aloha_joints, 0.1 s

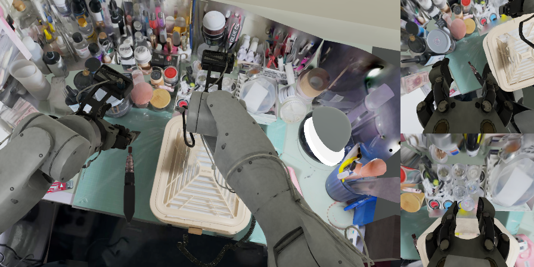R joints -28 -103 35 -29 -43 37 47, 579 15 42, 43 1 -90, 0 -100 -1, 44. L joints 58 -47 -55 -107 43 13 -68, 467 208 149, 47 -20 -86, -39 -92 0, 70. Camera 197 3 1027, 30 4 -95, 14 -99 0
[1.011, -0.825, -0.964, -1.861, 0.747, 0.231, -1.182, 0.58, -0.485, -1.790, 0.603, -0.511, -0.748, 0.643, 0.826, 0.37]

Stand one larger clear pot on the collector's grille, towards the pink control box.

[1.011, -0.825, -0.964, -1.861, 0.747, 0.231, -1.182, 0.58, -0.479, -1.799, 0.607, -0.491, -0.746, 0.635, 0.825, 0.38]
